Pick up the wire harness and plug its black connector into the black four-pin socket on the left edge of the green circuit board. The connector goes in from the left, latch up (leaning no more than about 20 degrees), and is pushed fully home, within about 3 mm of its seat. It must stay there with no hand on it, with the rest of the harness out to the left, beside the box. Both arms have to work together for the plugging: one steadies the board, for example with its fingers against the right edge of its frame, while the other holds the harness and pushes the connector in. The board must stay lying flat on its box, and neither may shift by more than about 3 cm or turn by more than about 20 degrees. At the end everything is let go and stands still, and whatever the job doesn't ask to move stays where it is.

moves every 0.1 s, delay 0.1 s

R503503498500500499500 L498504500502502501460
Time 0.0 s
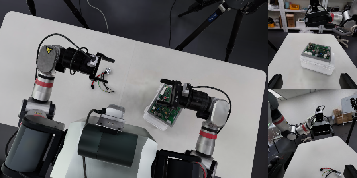C584 R528683265403493525523524594087e571687187 L476691286593524472473492404081e396685246

R506506496500501498500 L496509500504505501460
R512511492500502496500e515488486 L491516500506510503463e484483518
R516515489500503495500e519483482 L488522500509513504482e481477524
R521522485500504494500 L484531501512516506493
R524525482500504493500 L481536500514520507500
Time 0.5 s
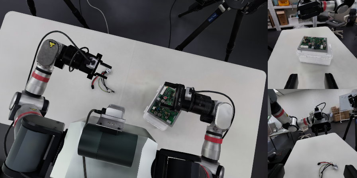C584 R534689261404499529528521594087e575683182 L471700286585533459455504411038e392678254

R529528480500505491500e515480478 L479538500515522508500e492467537
R531530478500505490500e517476478 L478540501516522508500
R532532476499505490500 L478541502516522508500
R532531477500505491500 L478540501516523508500
R532531478500505490500 L478540502517523508500
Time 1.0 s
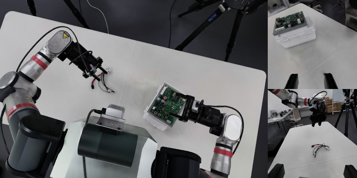C584 R549704250408515537539514591087e580675172 L460721286558557442422519440038e392667268

R532531478500505490500e512480487 L478540501517523507500
R532530477500506490500e514478488 L479540501516522507500
R532531476499506491500 L480540501516522507500e508494511
R530530477500505492500 L480540502516522507500e506492510
R529529479500504492500 L476539502517523508500
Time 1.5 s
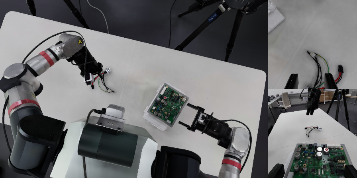C584 R565720238416530545549505587087e583669168 L449742287526580446404520482038e396665274

R523529483500504492500e508492501 L480536501515522507500
R519529487501504492500e508492502 L483534500514520506500
R511529490499502496500 L486530501512517505500e503499503
R505527496 L486526499510515504500e502498503
R500521502 L488520502509513504500
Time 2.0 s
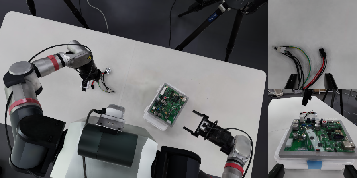C584 R574735232421537549553500585087e584669170 L440759288501593463402509519038e398665275

R498518502e504504514 L490517501507511503500
R498513502e506500511 L495512500505508502500
R500510500 L496509499504505501500
R500505501 L498505498
L499502498
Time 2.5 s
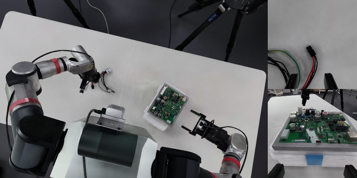C584 R573741233421537549553500585087e585672176 L437765288494596472405504532038e399665275

hold
hold
L498504499500500500482
L497507498500500500482
L495511496499500501489
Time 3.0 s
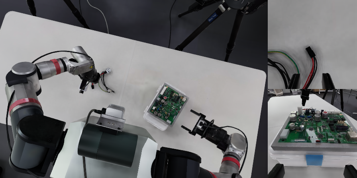C584 R573741233421537549553500585087e585672176 L436767288494596472405503532022e399667274

L495514495
L496515495
L496515496
L498513499
L500512501
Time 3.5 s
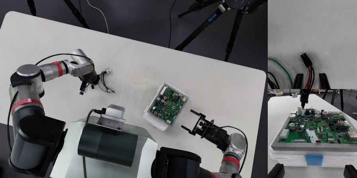C584 R573741233421537549553500585087e585672176 L434773287494596471405503531021e401670273

L502510502
L501508501
L501506501
L501505501
L502502500
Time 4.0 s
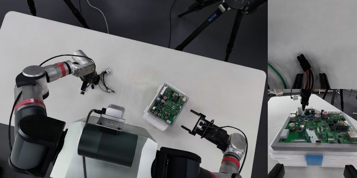C584 R573741233421537549553500585087e585672176 L434777287493596471405503531021e404672272

hold
L501500500500501500479
L500500501500501500479
L501500501500500500488
L501500500500500500488
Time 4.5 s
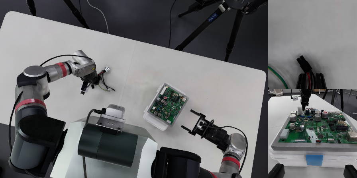C584 R573741233421537549553500585087e585672176 L434777287493596471405503532012e404672272

L501500500500500500489
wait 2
L500496500
L499493500
L499488501
L499484501
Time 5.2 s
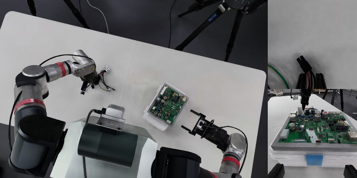C584 R573741233421537549553500585087e585672176 L434774287493595471405503532012e403670273

L501478501
L502474501
L507470500
L511469499
L512472498
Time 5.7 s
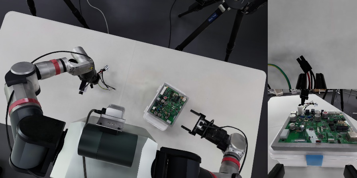C584 R573741233421537549553500585087e585672176 L437761286493595471405503532012e397664275

L510476499
L507483499
L505488500
L502494500
L501498501e500494504
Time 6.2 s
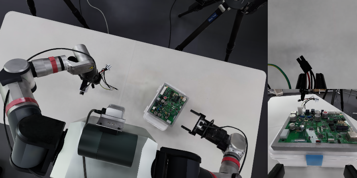C584 R573741233421537549553500585087e585672176 L440753285493596471405503532012e396660276

Le500494504
hold
hold
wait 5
R499501501 L505497499500499500490
R497502502 L509495498499498500490
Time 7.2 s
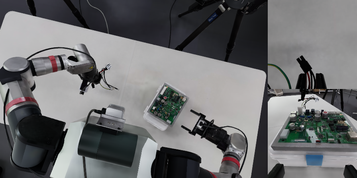C584 R573741233421537549553500585087e585672176 L441753285493596471405503531012e397659278

R496503504 L519490496497497499490
R494504505500501500500 L526486495496495500490
R494504506e503497501 L535481494495493500490e520494513
R494504505e505495502 L541478492495492500490e523492516
R495503504 L546476491495492500490
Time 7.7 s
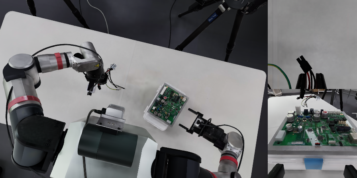C584 R570743235422537550554500584087e585672176 L457744281497593462402504518012e406658282

R494503505 L549474489493491500490
R494502505501501499500 L551473489493490500490
R493502505 L551473490493490500490e533490513
R495501503 L551475489493491499490e535488513
R495501503e504496502 L550478491494491500490
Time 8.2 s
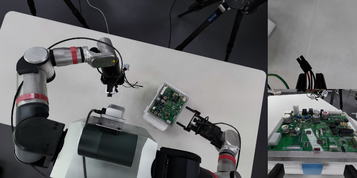C584 R567744238422537551554499584087e585672177 L482731275505587450400505498012e421657287

R495501502e505495502 L550485489492489500490
R497500502 L550490488491488500490
R498499502 L547494489491488500490e536501499
R498499502 L546496489492489500490e535499498
L541499492494490501490
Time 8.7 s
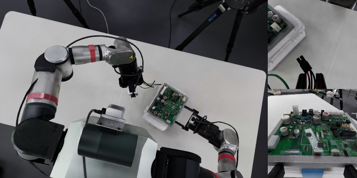C584 R565744239422537551554499584087e586671177 L504727270515579440402503478012e436657287

L539499490493491500490
L534502492493491500490
L531505492494491501490
L520509495499494505490
L511510496504498508490
